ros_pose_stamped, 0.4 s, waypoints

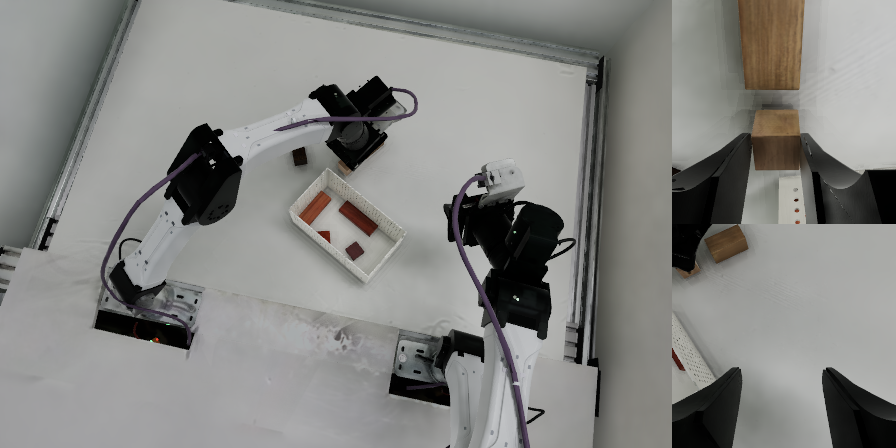R 266 -253 205, 79 39 -48, 44 -90 -1, 52. L 379 -34 38, 23 -18 -96, -57 -82 2, 29. Camera -31 -84 998, 26 5 -96, 21 -98 0
right_pose: {position: {x: 0.2662, y: -0.2532, z: 0.2048}, orientation: {x: -0.838, y: -0.190, z: -0.497, w: 0.119}}
right_gripper: {position: 0.0519}
left_pose: {position: {x: 0.3792, y: -0.0335, z: 0.0384}, orientation: {x: 0.944, y: -0.295, z: 0.140, w: 0.053}}
left_gripper: {position: 0.0288}

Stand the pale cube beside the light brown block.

right_pose: {position: {x: 0.2662, y: -0.2527, z: 0.2050}, orientation: {x: -0.842, y: -0.189, z: -0.492, w: 0.116}}
left_pose: {position: {x: 0.3786, y: -0.0322, z: 0.0348}, orientation: {x: 0.944, y: -0.297, z: 0.136, w: 0.052}}
left_gripper: {position: 0.0166}
